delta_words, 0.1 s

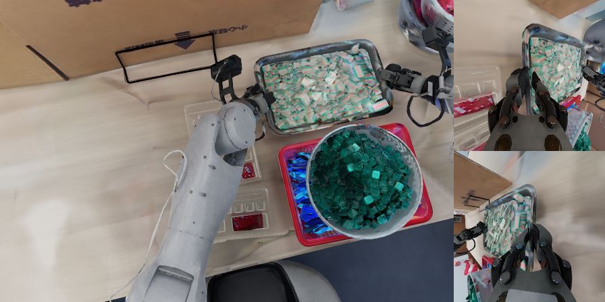R 376 863 380, -58 60 55, 77 61 15, 6. L 90 867 330, 39 71 59, 80 -57 16, 6. Camera 926, 0 98 22, 100 0 0

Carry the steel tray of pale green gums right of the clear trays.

R right 4 down 25 away 1 tipaway 0 close 6 L right 8 down 22 away 1 tipaway 0 close 6
